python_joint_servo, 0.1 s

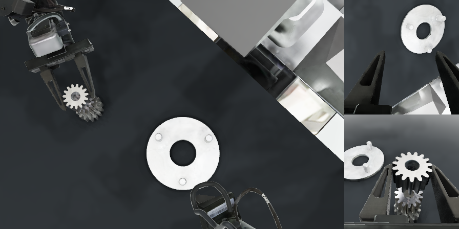R joints 14 92 -24 -72 50 -22, 343 -127 128, 41 90 -17, 91 -42 -1, 42. L joints -31 93 -105 63 -5 1, 342 152 182, 8 -38 -92, -47 -83 31, 57. Camera 336 82 855, -11 -11 -99, -69 72 0
right.servo_j([0.239, 1.610, -0.426, -1.250, 0.865, -0.385])
right.gripper.move(0.042)
left.servo_j([-0.543, 1.630, -1.830, 1.102, -0.093, 0.011])
left.gripper.move(0.057)

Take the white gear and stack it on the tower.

right.servo_j([0.230, 1.644, -0.404, -1.301, 0.876, -0.383])
right.gripper.move(0.000)
